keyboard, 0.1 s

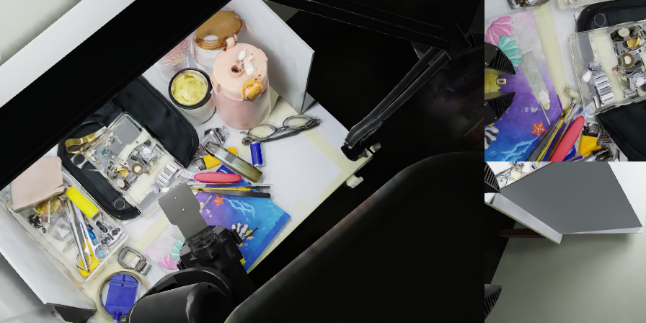R 257 766 406, -75 57 35, 41 -2 91, 94. L -69 983 101, -18 94 29, 85 0 52, 20. Camera 1007, 0 97 24, 100 0 0

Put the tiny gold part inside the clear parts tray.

L> x3
